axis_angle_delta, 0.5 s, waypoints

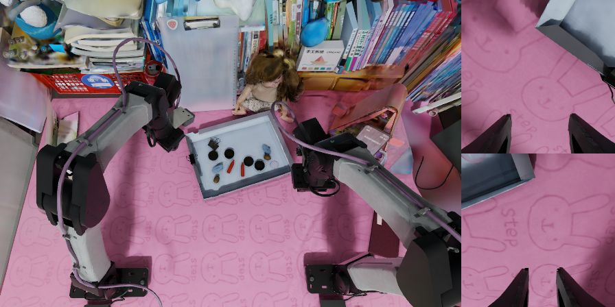R 240 -219 91, -2 -1 -100, -2 -100 1, 21. L 381 170 79, 0 0 -100, -65 -76 0, 41. Camera 48 -6 822, 37 -1 -93, -2 -100 0

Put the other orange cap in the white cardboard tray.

right position: -0.5 -1.2 1.3; rotation: 0.20 -0.55 0.81 1.8; gripper: 2.0
left gripper: 4.1
